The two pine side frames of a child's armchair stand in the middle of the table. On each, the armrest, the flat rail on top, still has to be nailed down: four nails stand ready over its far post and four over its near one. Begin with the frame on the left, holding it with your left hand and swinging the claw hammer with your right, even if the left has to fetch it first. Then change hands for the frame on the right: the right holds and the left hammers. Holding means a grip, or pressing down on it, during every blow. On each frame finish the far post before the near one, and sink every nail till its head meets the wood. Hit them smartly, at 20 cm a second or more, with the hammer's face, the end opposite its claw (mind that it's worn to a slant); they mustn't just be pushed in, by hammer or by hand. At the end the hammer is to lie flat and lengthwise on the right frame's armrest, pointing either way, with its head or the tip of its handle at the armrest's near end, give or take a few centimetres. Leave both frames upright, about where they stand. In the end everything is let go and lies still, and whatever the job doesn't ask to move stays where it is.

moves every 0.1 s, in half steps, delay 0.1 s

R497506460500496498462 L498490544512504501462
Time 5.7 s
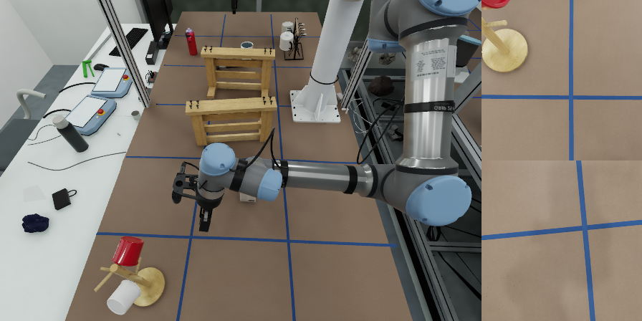C555 R482708722499600498512503599087 L466691329478598499504501600088

R496512422500494498462 L495478587524508504462
R492520370502490496462 L489464643541512505462
R486526331502486496490 L487452686553516508490
R484530305502482496476 L485444714561518507475
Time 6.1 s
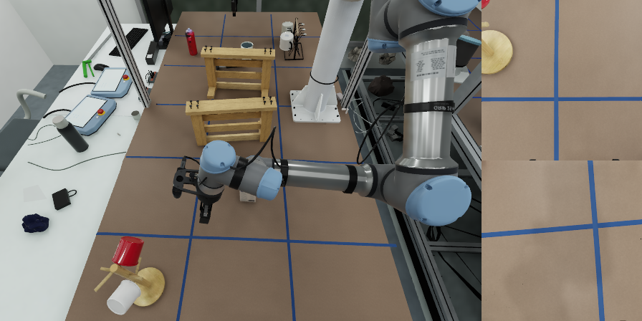C555 R482709715500600498510502599066 L465689338477597508506493600068

R485532289502482496491 L486438730565520509489
R486534280502480494500 L487436738567522509500
R486534276502480494500 L489436740567522509500
R486534274502480494500 L491436739567522509500
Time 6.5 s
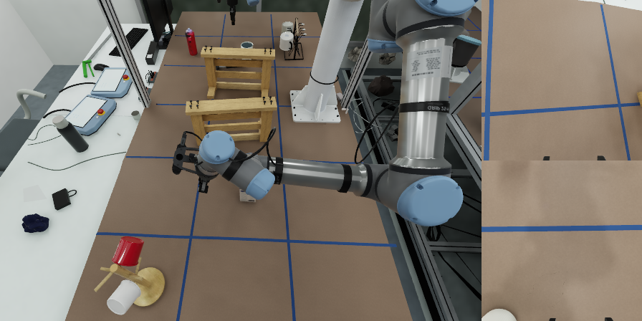C555 R480713691503600499503501600049 L462682365475590535514468594050

R486534274502482494500 L493436739569522507500
R488534274502482494500 L495436737569522507500
R488534274502482494500 L495436739569524507500
R488534274502480494500 L496436745571524506500
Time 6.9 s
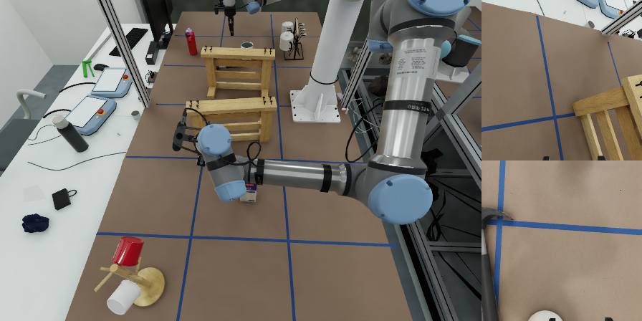C555 R478717664506600500495501600050 L460675392475576560523445580050

R488534276502480494500 L494434753573526508500
R490554304502484496500 L494432755575526508500
R495574334502486496500 L494430753575526508500
R501590384500490498500 L495432737571524506500
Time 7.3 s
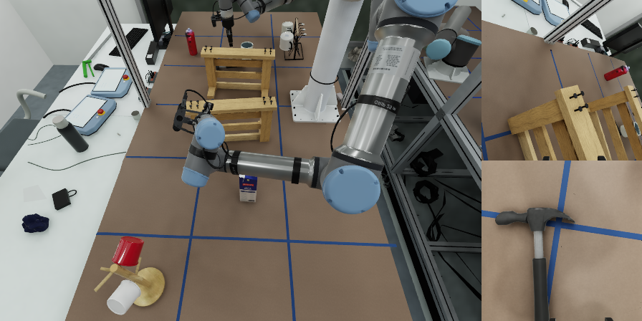C555 R476722638508600501488500599050 L459668421479556580533426559050

R504600425500494498500 L496436721567522505500
R505580457 L495444691557518505500
R504556480 L495452665548516504500
R501532490 L497466615534510503500
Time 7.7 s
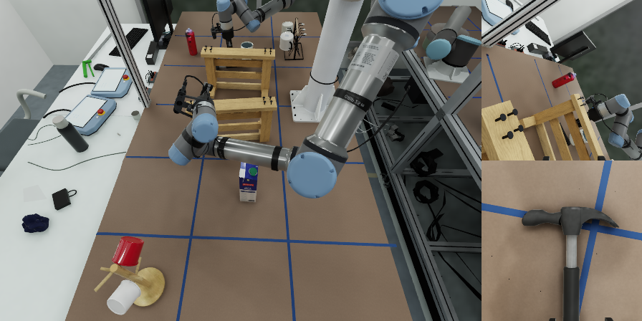C555 R477733627509600501484500599050 L458660448486531594539414534050

R500516494 L498478574522506502500
R500506496 L499486542512504501500
R500502496 L500492520506502500500
L501496510
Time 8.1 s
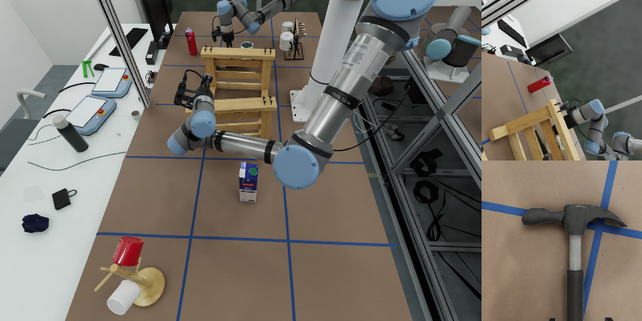C555 R477736627509600501484500599050 L457657459489520597541412523050

L500498506
hold
hold
hold
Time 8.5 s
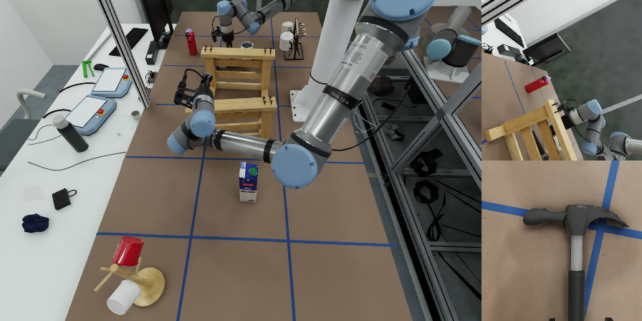C555 R477736626509600501484500599050 L458657460489519598541411522050

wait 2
R498534502
R494570504502500502500
R496592504
R498604504
R500592504
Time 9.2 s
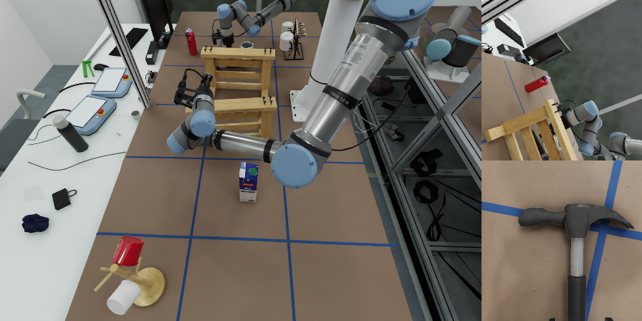C555 R477742626509600502484500599050 L458657460489519598541411522050

R502578502
R502556502
R502538502
R502524502500502500460
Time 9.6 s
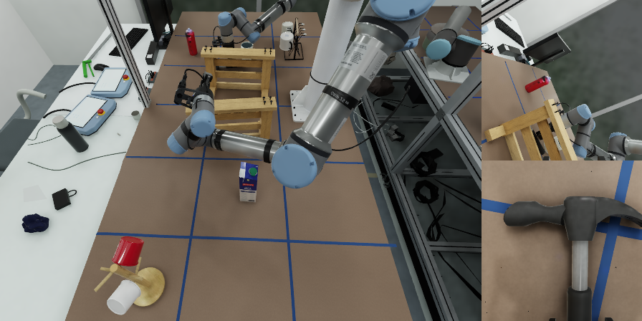C555 R477751627508600502484499599050 L458657460489519598541411522050

R502514500500502500460
R500508500500502500460
R500506500
R500504500500500500463
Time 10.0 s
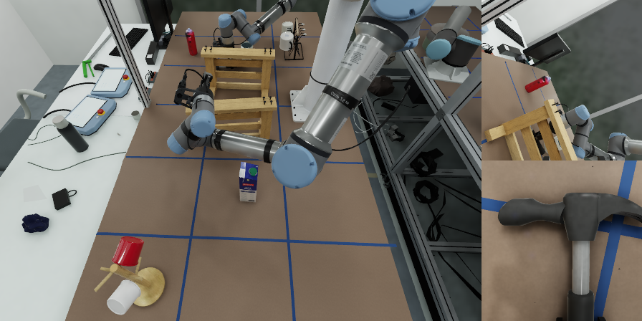C555 R477753627508600502485499599031 L458657460489519598541411522050

R500502502500500500474
R502496504500500500474
R502496504500500500474
R502498504
R502498502
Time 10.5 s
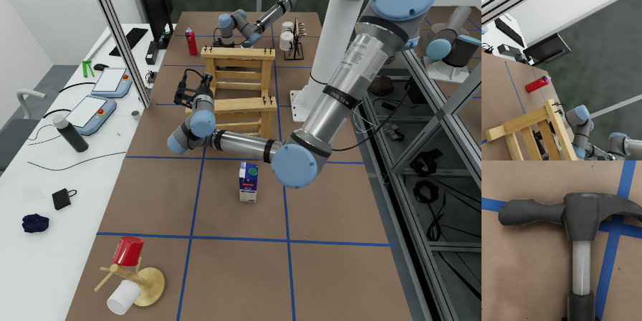C555 R477753627508600502485499599026 L458657460489519598541411522050

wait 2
R500454500 L536492523489502483500
R502410500 L572486546475504466500
R507356491498500500490 L606480570464506449500
R513316485496500502490 L631478584457506439500
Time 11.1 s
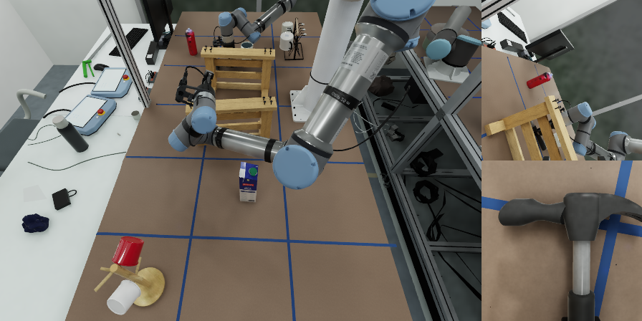C555 R477749627508600502485499599026 L461656462491524597536410525050

R524292470492498503490 L608494596466504451500
R535278459488498505490 L580512600475502464500
R546276446485498507490 L548516578486502479500
R555276435481498510490 L526516554493500489500
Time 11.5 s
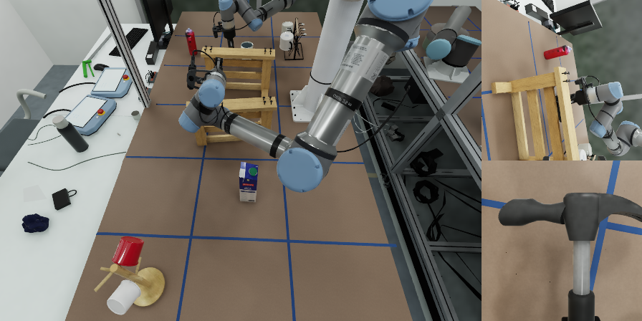C555 R480726623507600499484502599026 L473655473499538592518409538050

R560280423479498510490 L513510531496500496500
R561284413475498510490 L507506517
R560288401473498510490 L503502510
R559292389471496512490 L502502506
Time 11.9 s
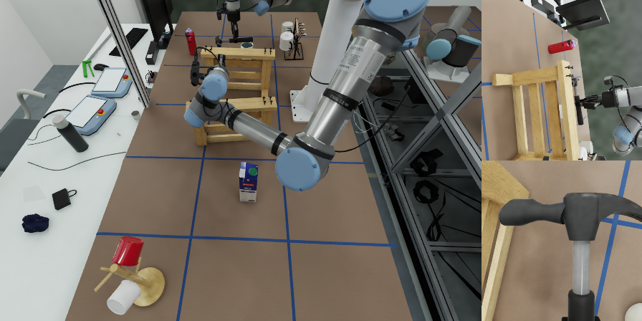C555 R486700614504600491483510598026 L475656478500541591515410540050

R556302373467496513490
R553310359463496513490
R543328338459494511490
R538344318455494510490
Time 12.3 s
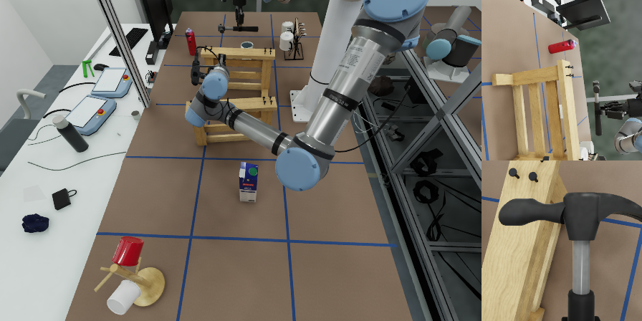C555 R493676600499597478481522596026 L476656479500541591515410540050

R524376297450492508490
R515402282448490508490
R504438269448488504490
R491466264448488502490
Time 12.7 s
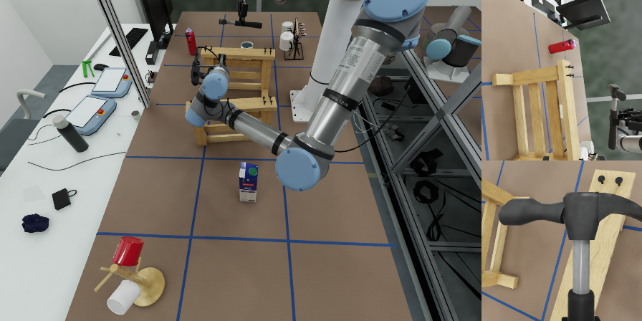C555 R496660576496591459477539589026 L476656478500541591515410540050

R483490261448488500490
R475508259450486500490
R469520260452486498490
R465528260454486498490
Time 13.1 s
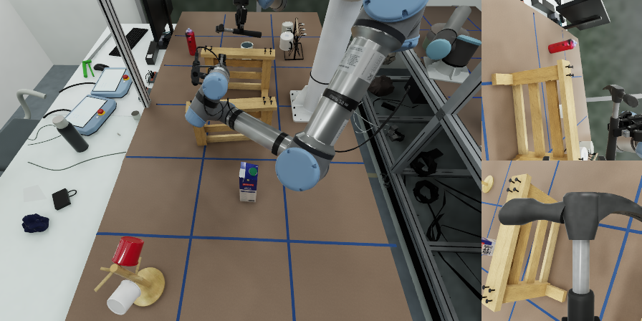C555 R494658548498580441473557578026 L476656478501541591515410540050

R463530260456484496490
R461530262457484493490
R464522272461484493490
R465516284463484495490
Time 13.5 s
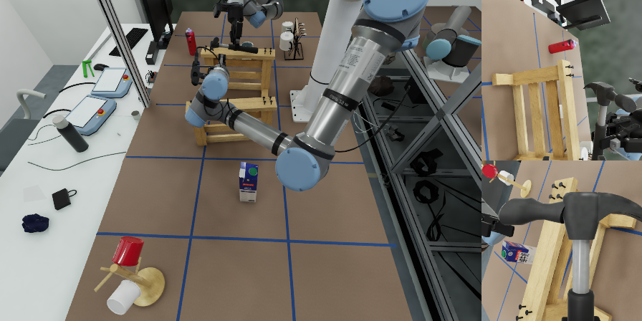C555 R489662519503568427469570564026 L476656478500541591515410540050

R471510312469486494490
R475506335474488496490
R483502383482492497490
R490500425488494499490
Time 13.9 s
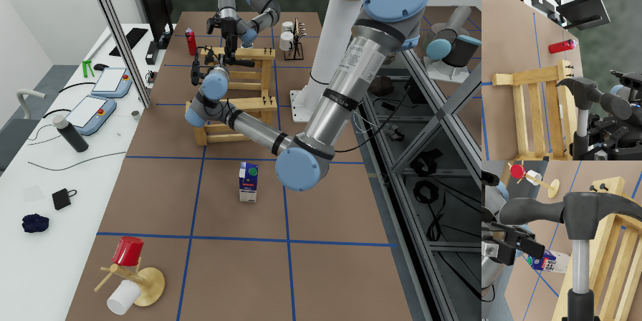C555 R485663496509558419468579552026 L476656478500541591515410540050

R494498456494498498490
R498498478
R499498488
R500498494
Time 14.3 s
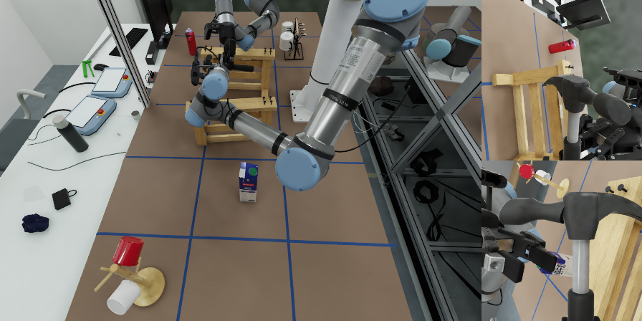C555 R484664489510555417467581549026 L476656478500541591515410540050

R500498496
hold
hold
hold
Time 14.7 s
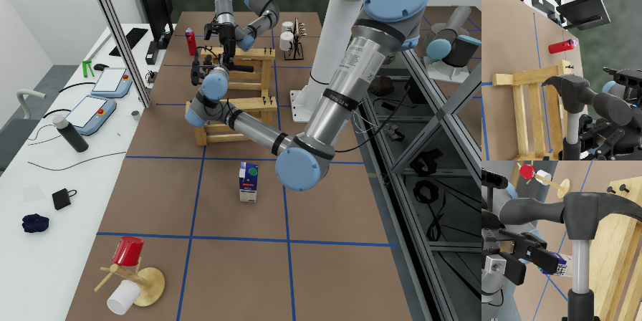C555 R484663489511554417468581549026 L476656478500541591515410540050

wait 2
L502512528
L502522554
L502530572
L502534580
L502530572
L501528562
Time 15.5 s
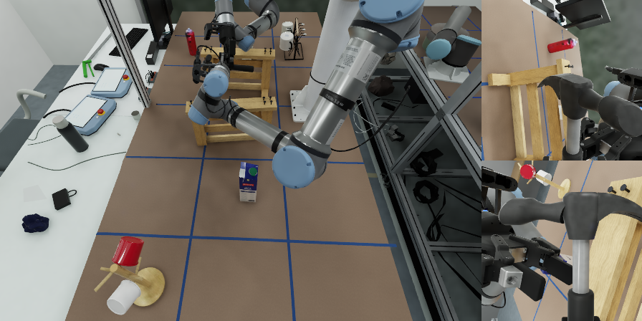C555 R484663489511554417468581549026 L476659486500541591515410540050

L501520542
L500514528
L499510516502500500460
L501508510502500500460
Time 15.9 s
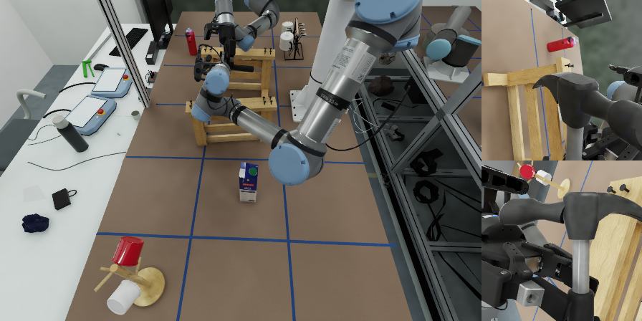C555 R484663489511554417468581549026 L476661492500541591515410540050

L500506506502500500460
L500504504
L500502502500500500462
L500502502500500500475
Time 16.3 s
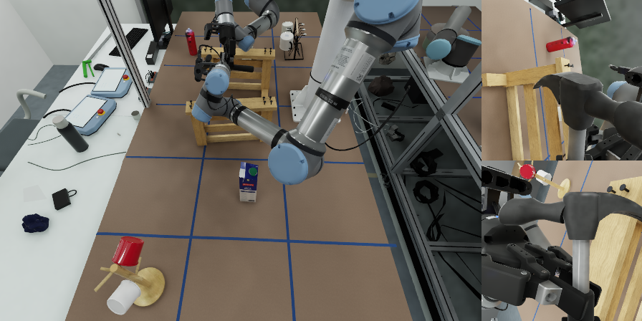C555 R484663489511554417468581549026 L476662492500540592515409540025

L500502502500500500475
L500500502500500500475
R500498500498500500524
R500498500498500500524
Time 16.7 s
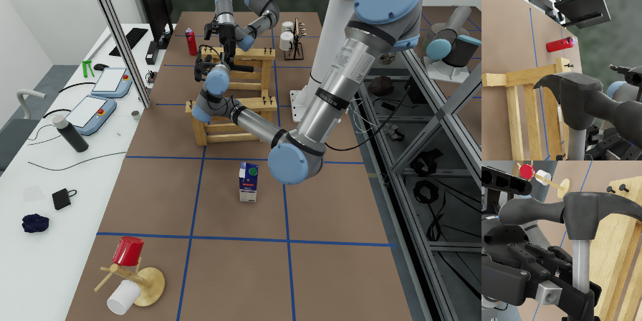C555 R484664489511554417468581549026 L476662492500540592515409540025

R500496502498500500524
R500496504500500500524
R495478533500500500519 L506474500509508515490
R491460563 L514446497521514532490
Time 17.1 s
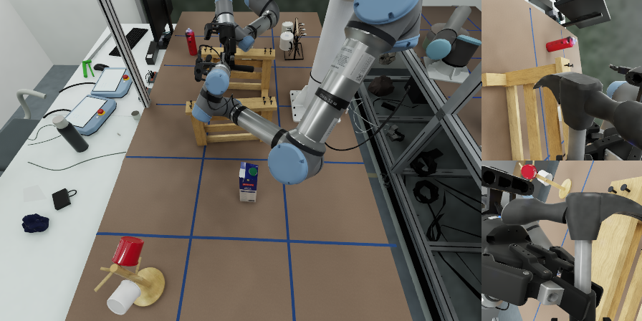C555 R484663489511554416467581548048 L476662493500540592515409539025

R493430583487496507500 L524410496537522555490
R493404593471492514500 L528384494548526572490
R502388572448486524500 L534364493555528582490
R510380551430480530500 L538354493561528587490
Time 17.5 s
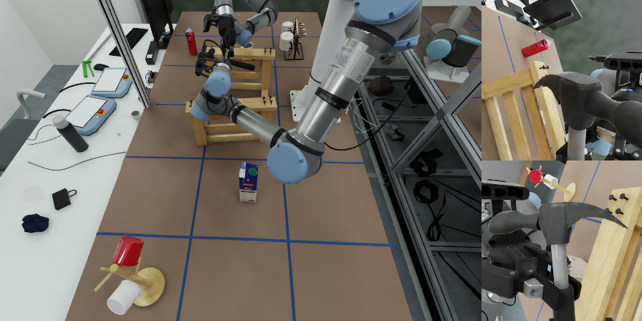C555 R483656497510550414465583544050 L478653493501528596535410526025

R517376531416474533500 L539348491565528591490
R522378518408470533500 L541346491567526591490
R525376512402464532500 L543344491571524591490
R527376510402460530500 L543344489573524588490
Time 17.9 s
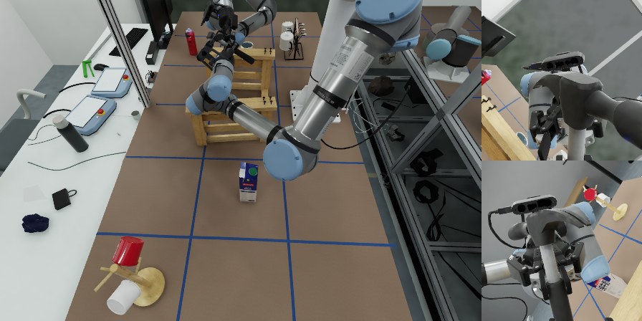C555 R484641501515522403450586512050 L483636492507504600568426498025

R525384510408458525500 L541350489571520583490
R525392510414458523500 L539358489568518577490
R523408510425460518500 L533376489561516565490
R521420510435464515500 L529392490555512556490
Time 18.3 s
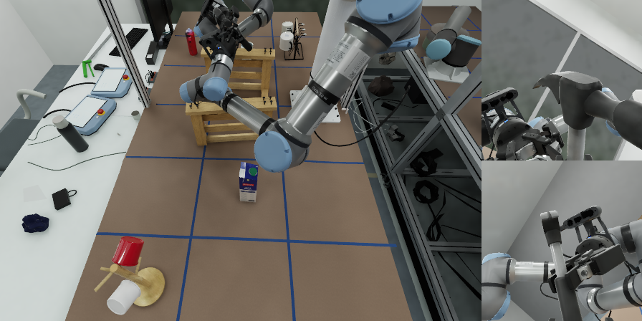C555 R487627502530486406442576471050 L488618492519479596587458473025

R515444507455474510500 L519424492539508539490
R512464505472482506500 L513450493526506524490
R508480501484490503500 L506472496513502513490
R506490500492496501500 L502486496507502507490
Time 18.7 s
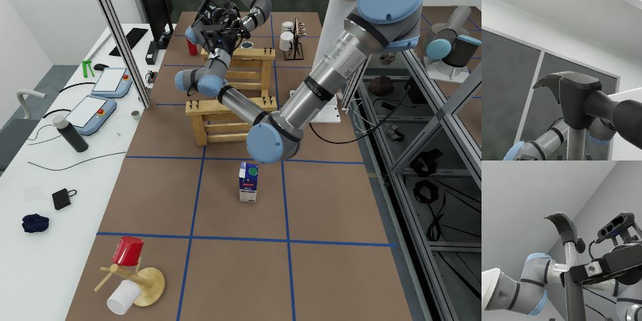C555 R489619503542469415443564449050 L491608491528467590591480464025

R504496498 L500492498
R502498498 L500496498
hold
hold
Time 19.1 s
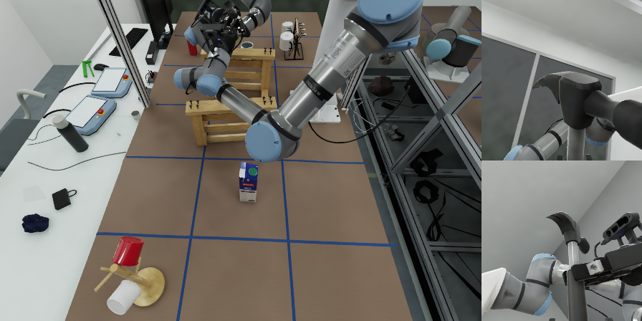C555 R489618503543467416444563446050 L491606491530465589591483463025

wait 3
R510492473500498502500
R522482448498496504500
R529476433498496504500
R534474427
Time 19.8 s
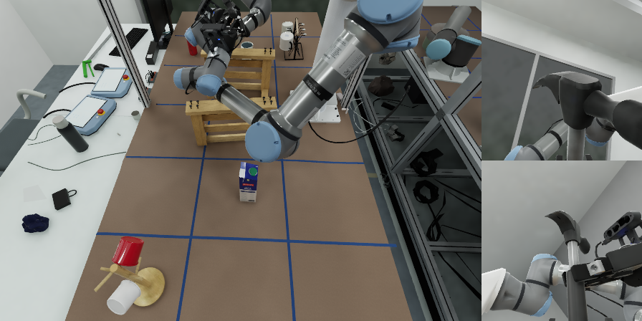C555 R490618501544467416444562446050 L491606490530465589591484463025

R531476435
R528480446
R521486462
R514490475
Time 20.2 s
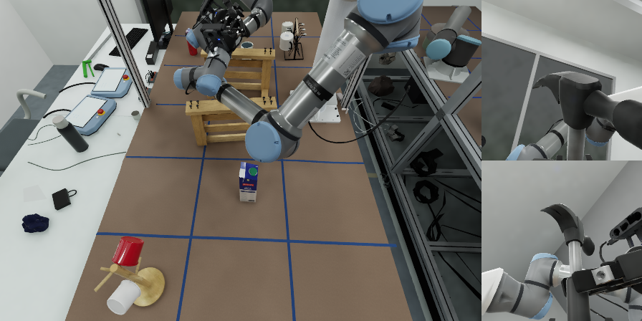C555 R494615493545467417444562445050 L491606490530465589591483463025

R509494485498498500460
R505496492498498500460
R504498494498498500460
hold
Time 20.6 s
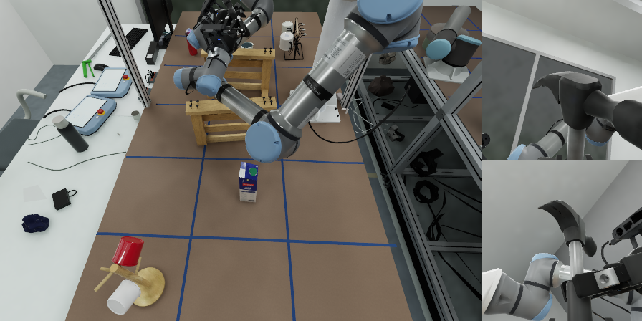C555 R495614490545466417444561444043 L491606490530466589591483463025

R502498498500500500463
R500500500500500500473
R500498500502500500473
R500498500502500500473
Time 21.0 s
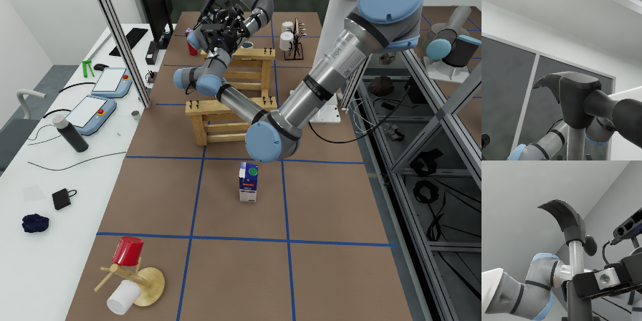C555 R496614490546466418444561444027 L491606490530466589591483463025

L500500500500500500525
L498500498500500500525
L498502498500500500525
L496502496500498500525
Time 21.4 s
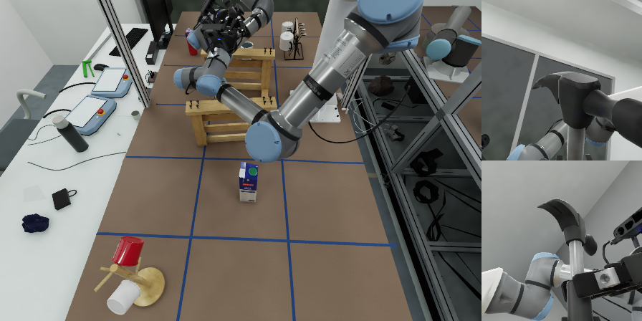C555 R496614490546466418444561444027 L492606490530465589591484463027

L485516463500500500521
L476528432500500500506
R477518492517508491490 L457566411494486494500
R454536480537516481490 L444600400487472489500
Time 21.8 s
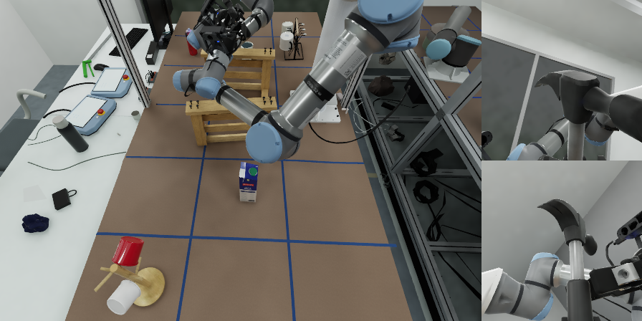C555 R496613490546467418444562444027 L490608487530465589591483463050

R425560464560526469490 L433642419472452480500
R404576454577532460490 L427672440462434475500
R392588448589538453490 L424692458450424474460
R383596445596540450490 L427704468440418473460
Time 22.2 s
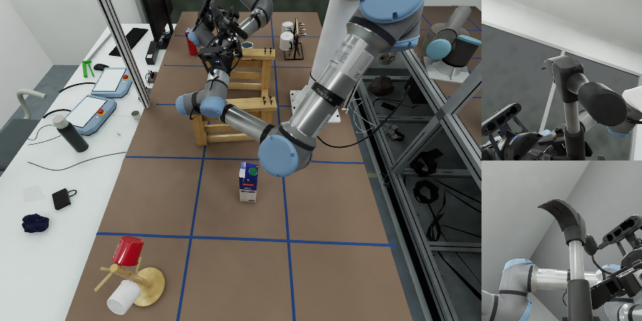C555 R488619485535481408448577464027 L483622477512472595595474481050

R381600445600540448490 L429706468430418474460
R379602447602542446490 L433706465422422476490
R379602447602542446490 L439698459414428477462
R382602449602542446490 L442692452408434477476
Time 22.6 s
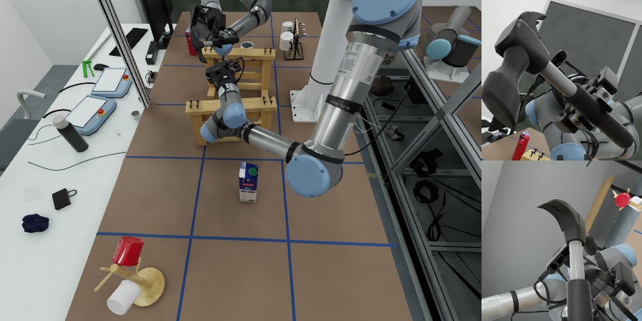C555 R474631478518515403464593507027 L474646474477499597591464521017

R388596453596540448490 L446678448406442477490
R396586454591536453490 L449666444404450478490
R411570461579532458490 L460652449416462479500
R423562468567528465490 L468642454430470482500
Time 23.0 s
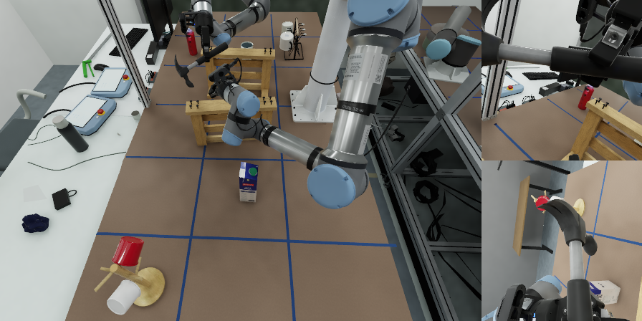C555 R460643471510550414489586549027 L467668469455537581578471556000

R446542478548518474490 L481624467451482488500
R467526487531512483490 L488608479469488492500
R481512493517506491490 L495576486484494495500
R490504497508502495490 L497550492492498497500
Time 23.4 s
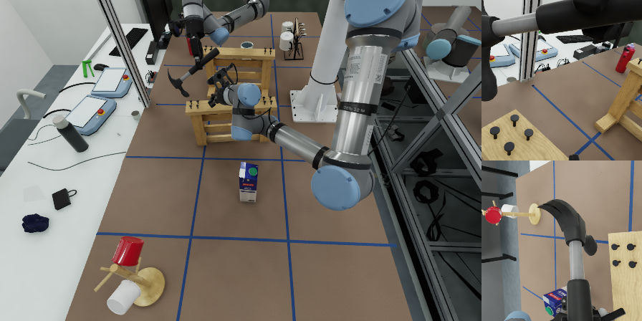C555 R453650468509567427504573568027 L464683465451557566570481569000

R494498498 L498530494
R496496498 L498516496
R498496498 L498508498
R500496498 L500504500
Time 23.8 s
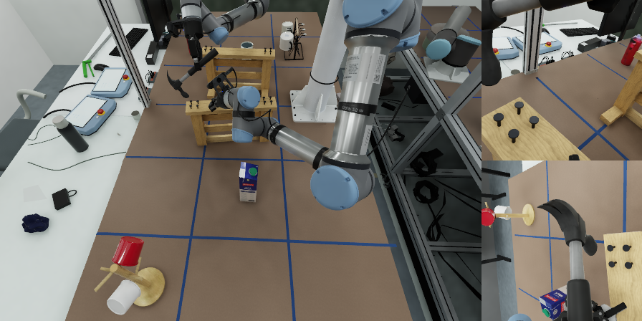C555 R452650468510569428506571570027 L464687464451559564570482570000

hold
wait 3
L500506500
L500514500
L500520498
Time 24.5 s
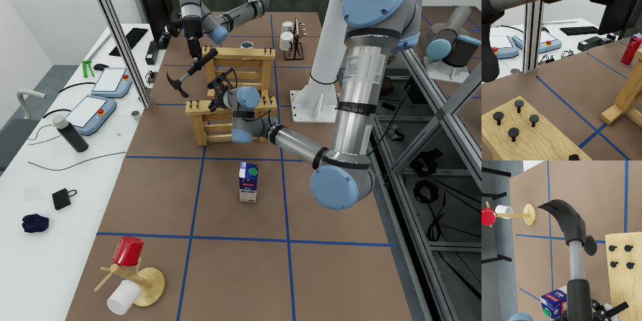C555 R452650468510569428505572569027 L464688464451560564570482570000

L502524494
L502518494
R500504502 L502512496
R498504502 L500508496
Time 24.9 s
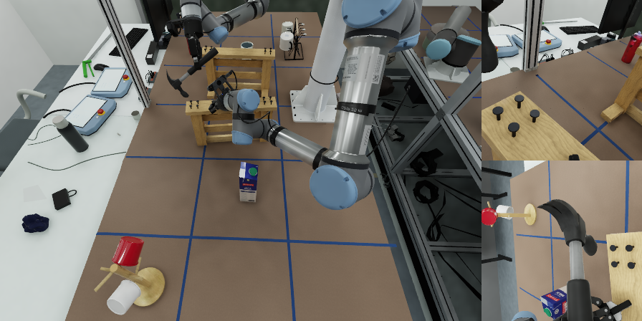C555 R452649468510569428505572569027 L464690464451559564570482569000

R500504502 L500506496
L500506496
L500504496
L500504496
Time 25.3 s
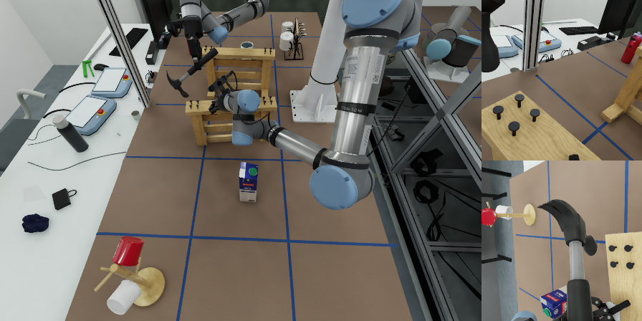C555 R452650468510569428505572569027 L464690464451559564570482569000

L500504496
L500504496
L500504496
R512498503 L500504496
R525498508 L500504496
R525500508 L500504496
R519500507 L500504496
R512646503 L500504496
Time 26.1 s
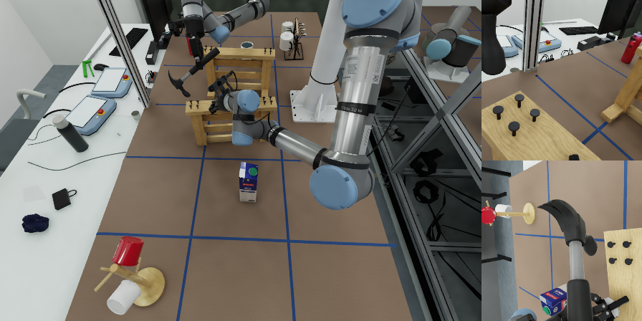C555 R454650469510569428506572569027 L464690464451559564570482569000

R506792502 L500504496
R502638500 L500504496
R502440502 L500504496
R503362534 L500504496
